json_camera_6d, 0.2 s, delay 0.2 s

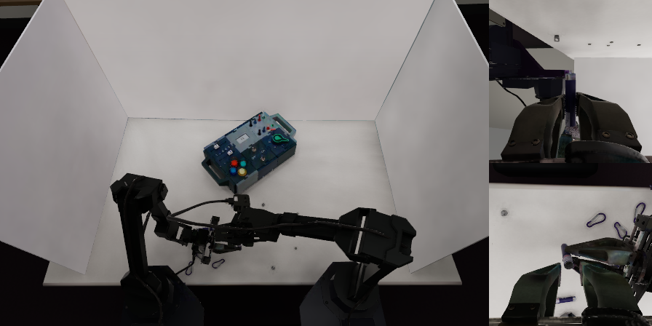R -17 247 931, -11 52 85, -99 -4 -10, 20. L -25 268 972, 96 25 13, 15 -84 52, 12. Camera 1078, -2 -51 -86
{"right": {"position": [-0.017, 0.247, 0.931], "rotation": [0.015, 0.856, -0.517, -0.994, -0.044, -0.102], "gripper": 0.020}, "left": {"position": [-0.025, 0.268, 0.972], "rotation": [-0.238, 0.479, 0.845, 0.153, -0.841, 0.520], "gripper": 0.012}}

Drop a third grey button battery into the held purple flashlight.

{"right": {"position": [0.031, 0.242, 0.931], "rotation": [-0.108, 0.853, -0.510, -0.989, -0.146, -0.035], "gripper": 0.021}, "left": {"position": [-0.025, 0.268, 0.972], "rotation": [-0.238, 0.479, 0.845, 0.153, -0.841, 0.520], "gripper": 0.000}}
